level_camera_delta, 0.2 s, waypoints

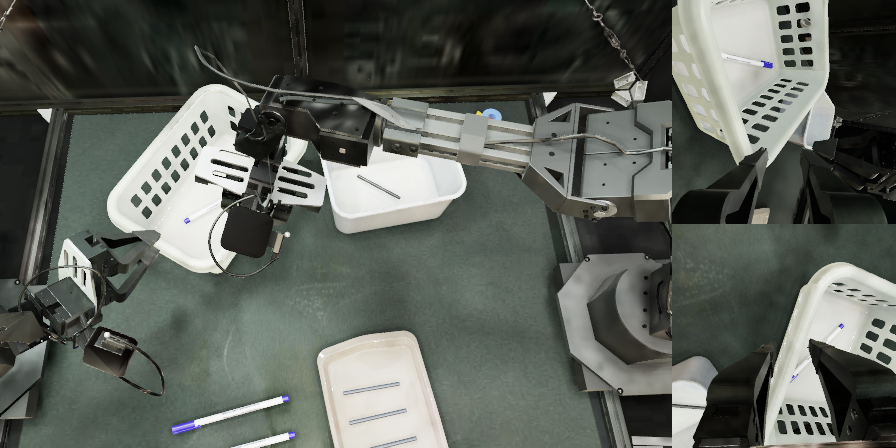R -104 640 283, -26 96 -15, -96 -23 17, 25. L -230 629 240, 63 49 60, 36 -87 34, 24. Camera 796, 1 92 40, 100 -1 0

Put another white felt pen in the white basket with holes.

R527503455512462497501 L500500500500500500501
